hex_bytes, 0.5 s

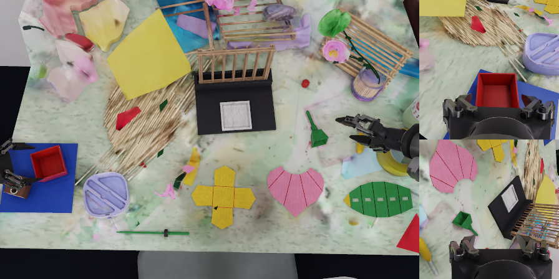R 335 1145 367, -58 70 41, -62 -71 34, 77. L -457 1258 307, 61 76 22, 33 1 -94, 89. Camera 1326, 0 96 28, 100 0 0

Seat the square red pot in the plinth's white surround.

8008008008008008002097FC7FB8C380D7FC7FE000
